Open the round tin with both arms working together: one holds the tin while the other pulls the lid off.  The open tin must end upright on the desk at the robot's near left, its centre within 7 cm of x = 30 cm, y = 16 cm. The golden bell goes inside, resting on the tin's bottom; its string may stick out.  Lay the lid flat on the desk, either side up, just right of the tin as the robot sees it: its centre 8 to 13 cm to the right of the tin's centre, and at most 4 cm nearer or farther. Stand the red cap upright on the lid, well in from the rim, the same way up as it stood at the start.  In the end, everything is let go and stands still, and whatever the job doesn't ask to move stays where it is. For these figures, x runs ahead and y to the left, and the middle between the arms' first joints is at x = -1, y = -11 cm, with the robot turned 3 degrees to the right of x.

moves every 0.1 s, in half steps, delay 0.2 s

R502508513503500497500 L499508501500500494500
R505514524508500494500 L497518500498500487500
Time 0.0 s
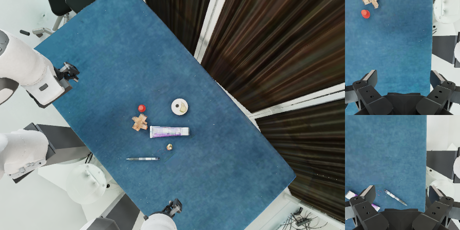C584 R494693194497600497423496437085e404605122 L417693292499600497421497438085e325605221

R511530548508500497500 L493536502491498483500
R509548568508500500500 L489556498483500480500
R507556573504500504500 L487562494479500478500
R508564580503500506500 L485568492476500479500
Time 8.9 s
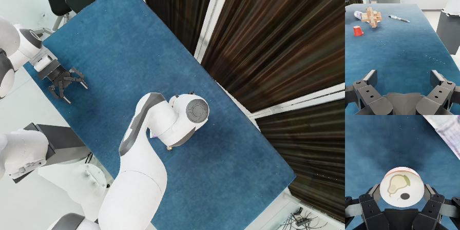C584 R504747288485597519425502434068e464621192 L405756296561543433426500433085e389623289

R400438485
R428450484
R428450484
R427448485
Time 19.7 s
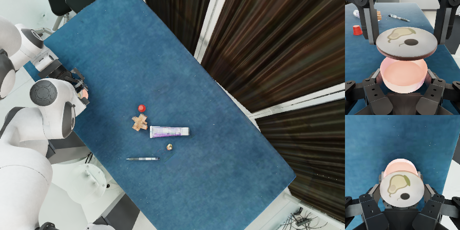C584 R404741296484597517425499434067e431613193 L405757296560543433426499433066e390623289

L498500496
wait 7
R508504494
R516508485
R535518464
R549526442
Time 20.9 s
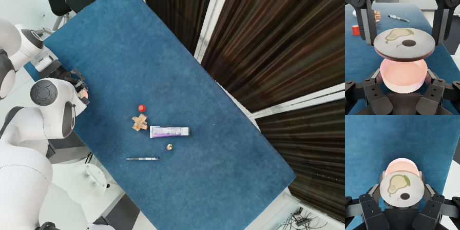C584 R405741296484597517425499433067e431613193 L405757295560543432425499433066e390623289

R551526438
R554528428 L500504500
R556526424 L500508500
R554522422 L500512500
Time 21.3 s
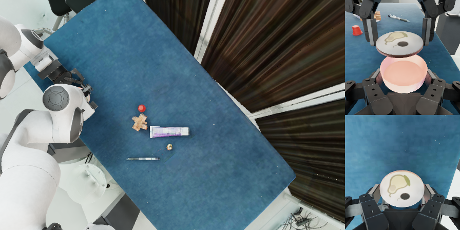C584 R412747291483597516425498434067e434613192 L405757295560543432425499433066e390623289

R549536425 L500518500
R543548431 L500524500
R526536448 L500524500
R512540463 L499526501
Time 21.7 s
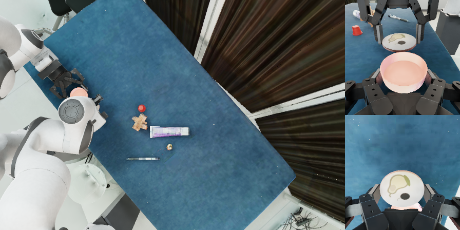C584 R420753282483597516425498434067e437613192 L405757295560543432425499433066e390623289

R503544476 L499526501
R501538484 L499524504
R501534487 L499524504
R501522490 L500522506
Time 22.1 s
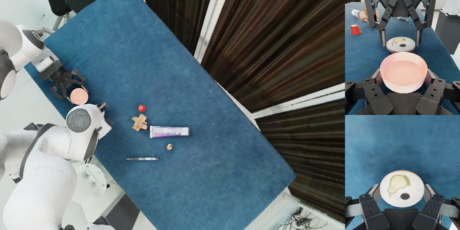C584 R421760278484597516425499434067e438615194 L405758295559543432425498434066e390624289

R501510493 L499522507
R501504493 L499520507
R501504493 L500520508
R501504493503500500517 L502516510501498496519
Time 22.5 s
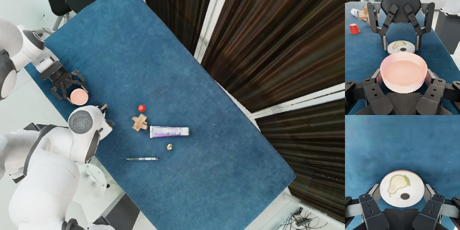C584 R421761278484597517425499434068e439616195 L405759294559543432425498434066e390625290

R501504493501500499517 L503510508501498499519
R501504493500500500517 L503504506501500499519
R500502494500500500512 L503500506500500500512
L503498503
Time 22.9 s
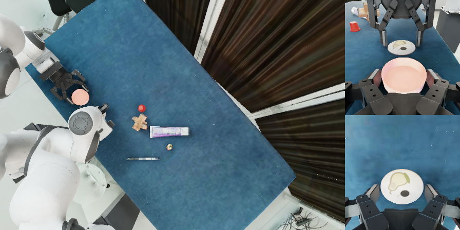C584 R421762277484597517425499434082e439616195 L405761295560543433426499433082e391626291

hold
R499496501 L501496496
R499496501 L501496496
L500496497
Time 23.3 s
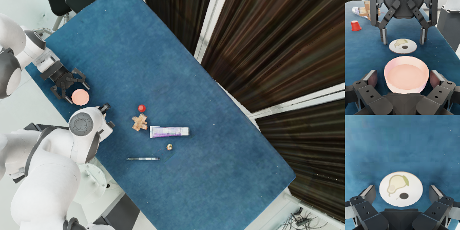C584 R421762277484597517425499434085e439615195 L405761296560543433425500433085e391626291

L500496497
L500496497
L500496497
R500484500 L500484497501502501500
R500470500 L500472497504506504500
R517446493499504499500 L503440497512514511500
R532426483497506497500 L503408494519522517500
R554424468494508497493 L519402491525526520500
R568428454494508497493 L535406485529524518500
R578436446493508496495 L544420478528522517500
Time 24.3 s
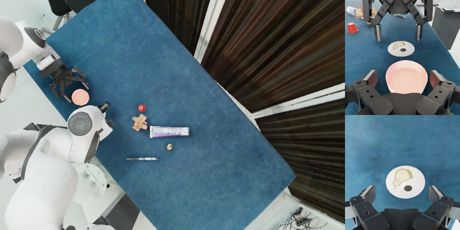C584 R425755278485597519424500435083e439612190 L406754297551550430420499441085e388620284

R556458453494504497500 L529446477520516513500
R554462452493504499500 L536466476520514513494
R556462453493504499500 L543484477523516513494
R565456451493504499500 L557492476525520514495
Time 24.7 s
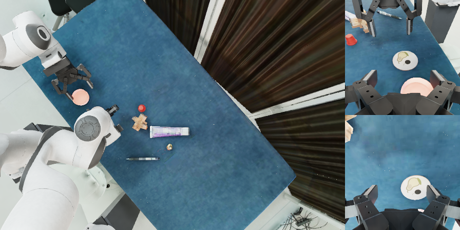C584 R437746273487597518421501439078e439606180 L415745295540561432414500450081e381608271

R553462459496504499500 L550492478520516513500
R557464457496504499491 L557494479522518512495
R560468454493504499491 L563496484525520511500
R568468451493506499494 L573496485528522514500
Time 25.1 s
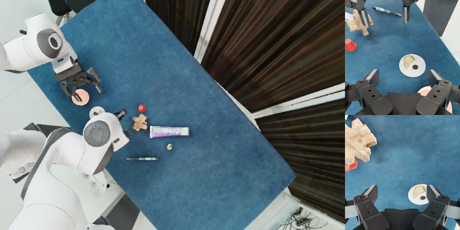C584 R445742269488598518420501441076e439604175 L423745292532568434410500457078e380606266

R564474456493506499500 L584494487530524514500
R555480460496504499500 L590492490532524513500
R542488465 L593492492533524511500
R537492468494502500500 L592494494532522510492
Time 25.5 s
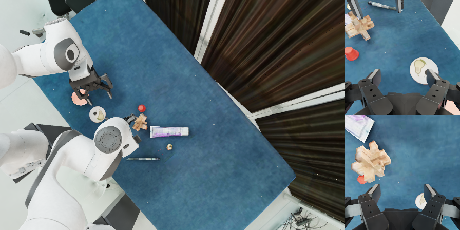C584 R455739264489598517418501443069e439602170 L435745288520577440405500468074e382605261

R534496469494502500500 L592494497533522508492
R535496470494502500500 L591498498533522508495
R552500463494504500491 L592502502534524507500
R569502457494506500491 L594506504534524507500
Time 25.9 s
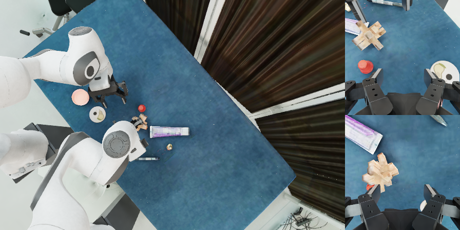C584 R461738262490598517417501444069e439602169 L449744285511585449402501479066e385606257

R581504452494506500493 L595510505534522507500
R587508449494506500495 L582514507532520507493
R585512450494506500495 L573518509530518506493
R582516450493506502500 L564520512529516504495
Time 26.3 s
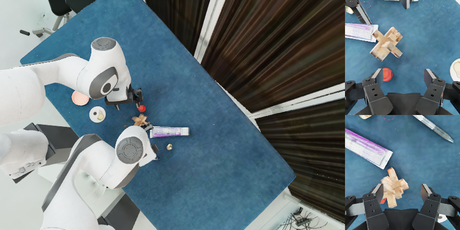C584 R474739255492598516415501448057e442602168 L464745282503592462400501493062e391608253

R558514463493504502500 L546518517523512502500
R558518466493504502495 L532516518518508500500
R565522467493504502495 L522514520516506501500
R573524467493504502500 L517512520516504501500
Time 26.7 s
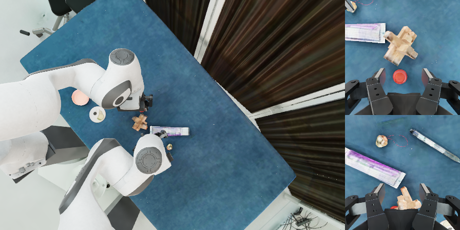C584 R484740250492598516413501451054e444602167 L469747281500595468400500499059e395610251

R565522473494502500500 L515508519513504501500
R561522480494502500500 L515504516511502499500
R550524486494502500500 L514502515510502498500
R546522491 L514500515510502498500
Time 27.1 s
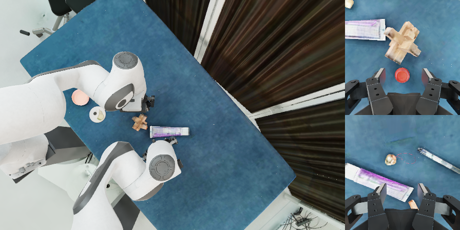C584 R493743244493599515411501453051e447603168 L470749282499596471400500501059e397611251

R542522492 L512498514508502500500
R539520492 L512498514508502500500
R535518494496500499500 L509498511507500501500
R527516497 L507498507
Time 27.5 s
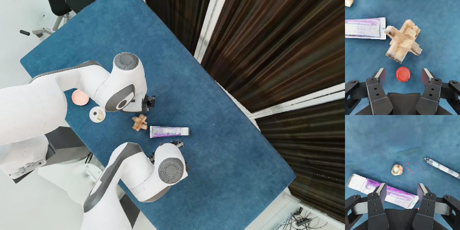C584 R497745243493599514411500454051e450604169 L471749283499596473400500502059e397611251

R524518500496500499495 L503500503
R521520500496500499495
R521524500
R521524500
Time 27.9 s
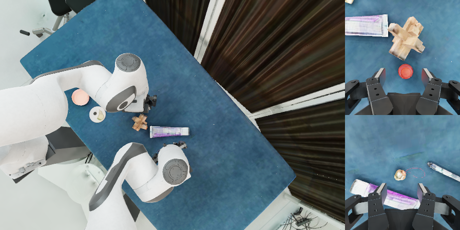C584 R499746242492599514411499455046e451604170 L472749283499597475400500502059e397611251

R520520502
R519514503
R519510503
R516508503
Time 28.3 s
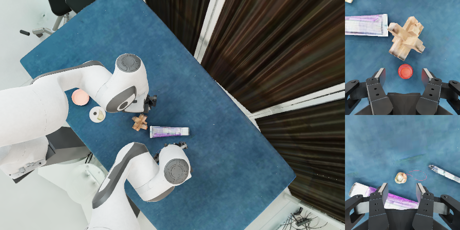C584 R500748241492599513410499456046e453605171 L472749283499597475400499502059e397611251

R514508502
R507506501
R501504501
hold
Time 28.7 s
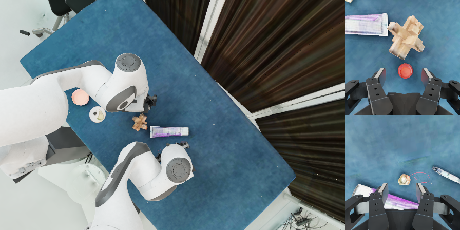C584 R502749242493599513411500455046e454606172 L471749283499597475400499501059e397611251

R496500502
R496498502
R497498500
hold
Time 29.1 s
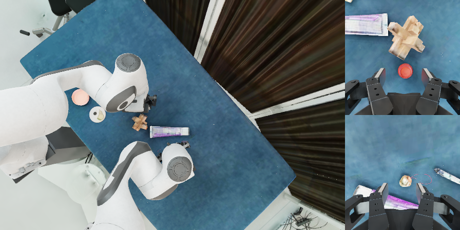C584 R502750242493599512411500454046e454606172 L472749283499597475400499502059e397611250

hold
hold
hold
R497508500 L497508500
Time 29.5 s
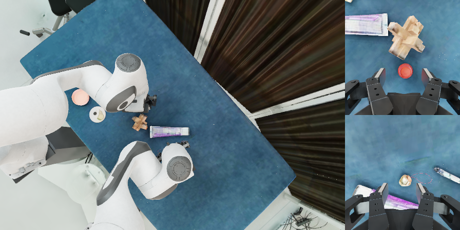C584 R502750242493599512411499455046e454606173 L471749283499597475400499502059e398611250

R496518499 L497518500
R493534499 L496536502
R492550500 L496552502
R490554502 L497556500
R490552502 L500554500
R490540505 L504542498497500494500
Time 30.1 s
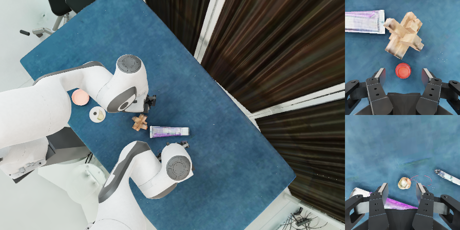C584 R502754241493599511411499455046e456608175 L470754284497597476400497501059e400613250

R492528506 L506530500495500493500
R495516509 L507518501497500492500
R498508509 L510510501497502492500
R498504509 L510506501495502493500
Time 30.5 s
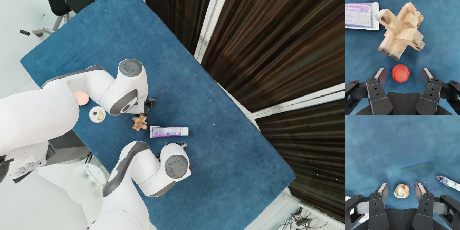C584 R501759241493599510411499455046e458610178 L469759284496597476400497501059e403615250

R498502509 L508506500495502493500
R498502509503500500460 L508506500495500493460
R498502509503500500460 L510506498495500493460
R496504507503500500460 L507506498497500494460
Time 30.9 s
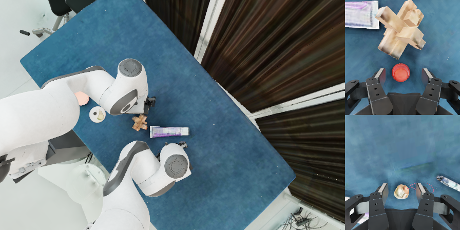C584 R501759241494599511411499455043e458610178 L469759284497597476400497501056e403615251

R497504506501500501466 L504504501498500496460
R499504501501500501476 L503502500499500499464
R500504500500498500477 L503502500500500500472
R500504497500498500477 L501502499500500500473
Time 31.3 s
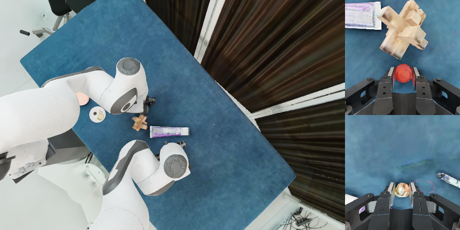C584 R500759242494599512410500455023e458610178 L470759284500597475400500501027e403615252

R500504497500500500477 L501502499500500500473
R500504497
R500504497
R500504497
